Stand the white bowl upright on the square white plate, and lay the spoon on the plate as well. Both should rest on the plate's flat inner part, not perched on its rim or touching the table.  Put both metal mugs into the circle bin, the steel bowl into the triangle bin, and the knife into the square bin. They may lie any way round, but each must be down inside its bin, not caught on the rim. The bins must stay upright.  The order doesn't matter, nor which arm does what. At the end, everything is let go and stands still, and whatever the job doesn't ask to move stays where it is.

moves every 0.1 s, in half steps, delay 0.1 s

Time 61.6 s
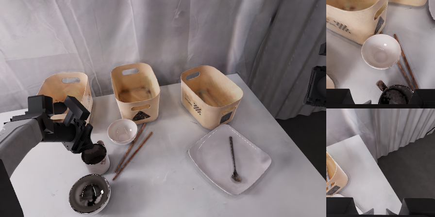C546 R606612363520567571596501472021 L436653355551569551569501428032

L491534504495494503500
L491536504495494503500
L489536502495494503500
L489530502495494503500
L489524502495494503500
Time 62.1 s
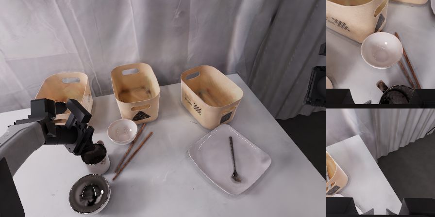C546 R606612363520567571596501472021 L437656355551569551570502428032

L489518502495494503500
L489518502495496503500
L490518500495496503500
L490518500493496503500
L492516500495496503500
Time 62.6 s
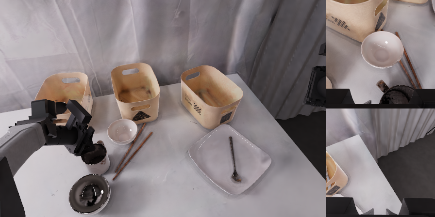C546 R606612363520567571596501472021 L436657356551569551570502429032

L494510501
L496500501
L498496502
L500496502
L500496502
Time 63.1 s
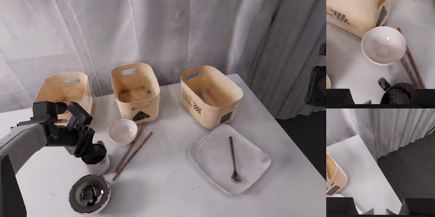C546 R606612363520567571596501472021 L436659355549571550571501430032

L500496502
L500496502
L502496502
L502496502
L500496502
L500496502
L500496502500500500468
L502496502500500500468
L500496502500500500483
L500496502500500500495
L500498500500500500495
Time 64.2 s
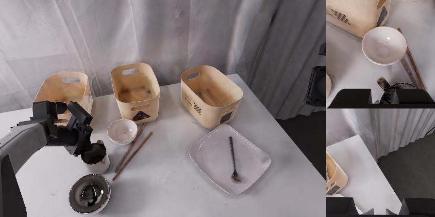C546 R606612363520567571596501472021 L436659356549571551571501430005

L500498500500500500495
L500488498
L500478498
L500460498502498500495
L498446498504494499495
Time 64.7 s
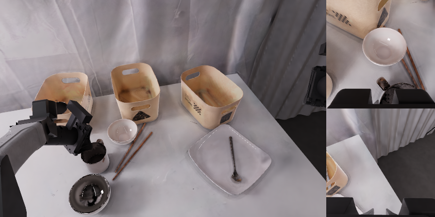C546 R606612363520567571596501472021 L435658356549571551571501430005

L498432500507488497495
L496416501511484498495
L497420504513488498495
L499436504513492498495
L500456502508496500495
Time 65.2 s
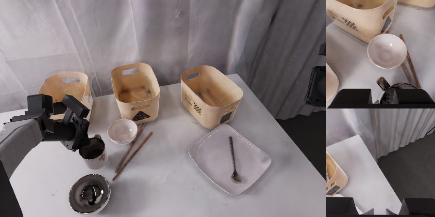C546 R606612363520567571596501472021 L435651356547570554575501434005

L502470500506498499495
L502474500
L500474500
L500474500
L502478500
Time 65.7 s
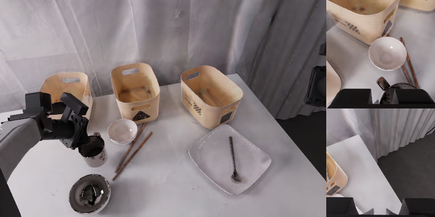C546 R606612363520567571596501472021 L435649356546569556576502435005

L502488500
hold
L500506500
L500506500
L502506500
L502506500
L502506500
L500506500
L500506500
L500506500
L502506500
L496470511505490497495
L489432524511478494495
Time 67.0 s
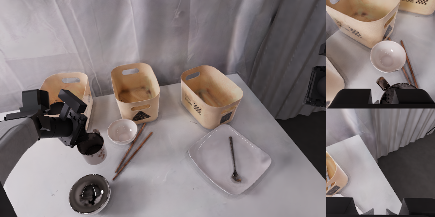C546 R606612363520567571596501472021 L435646356546568558576503435005

L476398546518466491495
L464364568524460491495
L450346586530458492495
L439348590530456492495
L426378583524456491495
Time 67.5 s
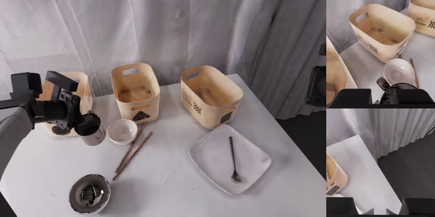C546 R606612363520567571596501472021 L432628366539559571586504450005

L418416579517456489495
L416464573508460489495
L415492568504464491495
L423502558504468493495
L422504560509470494495
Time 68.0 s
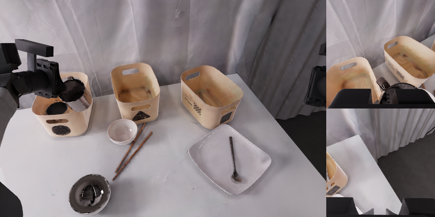C546 R606612363520567571596501472021 L419611381524546586595505470005

L422502562513472497495
L424500564517474497495
L422508570516474499495
L422514570518474500495
L429516569518474500495
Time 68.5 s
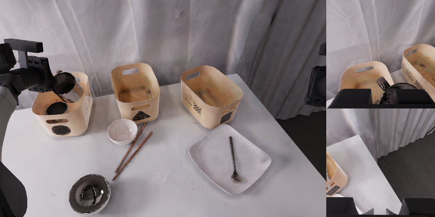C546 R606612363520567571596501472021 L407614392513540591599504484005

L435526570516474501495
L438532573518474502495
L442532572518474502495
L455544568516472503495
L468550567514472503495
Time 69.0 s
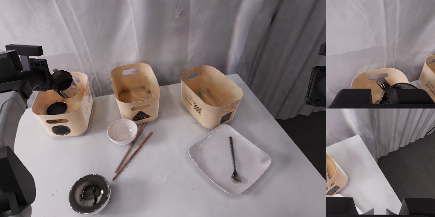C546 R606612363520567571596501472021 L398622404502533594600504497005

L478544559511472504495
L491550553507472506495
L500556549505472505495
L499540536505478505495
L492544527503476505495
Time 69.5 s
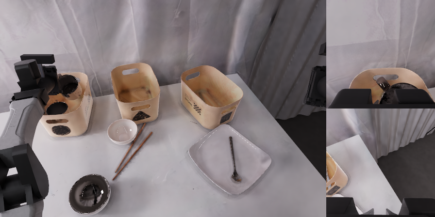C546 R606612363520567571596501472021 L397635414489532594599506510005

L488546518501476506495
L485534515503478507495
L483536513501478504495
L482540509499480504495
L484544507497482504495
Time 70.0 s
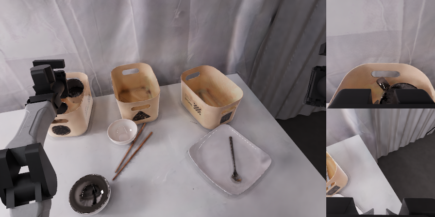C546 R606612363520567571596501472021 L398642416479533592598509519005

L492538509499484504495
L496530509499486504495
L496522507501488504495
L493520507501488504495
L491520506501488504495
